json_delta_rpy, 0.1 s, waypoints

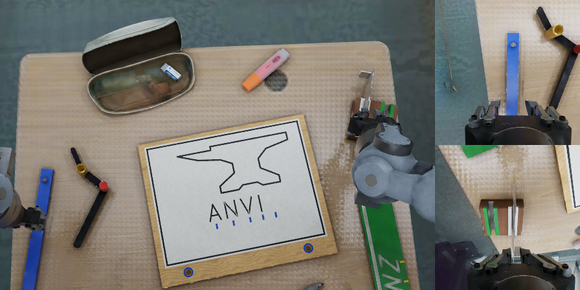R 527 -263 110, 62 -16 -77, 26 97 1, 15. L 338 400 63, 0 0 -100, -12 -99 0, 44. Camera 110 50 1324, 28 -1 -96, -4 -100 0

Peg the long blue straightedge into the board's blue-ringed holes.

{"right": {"position": {"x": 0.7, "y": -0.3, "z": -0.1}, "rotation": {"roll": 0.0, "pitch": 0.1, "yaw": -0.1}, "grip": 0.15}, "left": {"position": {"x": -1.2, "y": 0.0, "z": -18.0}, "rotation": {"roll": 0.0, "pitch": -0.1, "yaw": 0.0}}}
